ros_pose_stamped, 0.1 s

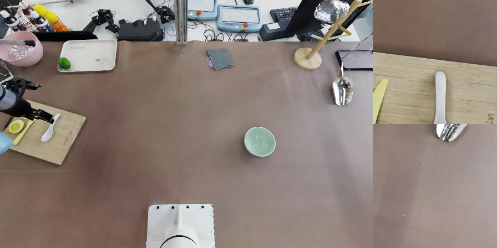R 343 -840 256, 2 -6 -100, 25 -97 7, 88. L 470 598 87, 0 0 -100, -17 -98 0, 88. Camera 182 -19 795, 35 -1 -94, -1 -100 0
right_pose: {position: {x: 0.3433, y: -0.8400, z: 0.2565}, orientation: {x: 0.992, y: 0.125, z: 0.007, w: 0.032}}
right_gripper: {position: 0.0876}
left_pose: {position: {x: 0.4702, y: 0.5977, z: 0.0867}, orientation: {x: -0.996, y: 0.088, z: 0.001, w: 0.001}}
left_gripper: {position: 0.0875}

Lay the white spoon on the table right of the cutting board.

left_pose: {position: {x: 0.4702, y: 0.5981, z: 0.0854}, orientation: {x: -0.996, y: 0.088, z: 0.001, w: 0.001}}
left_gripper: {position: 0.0836}
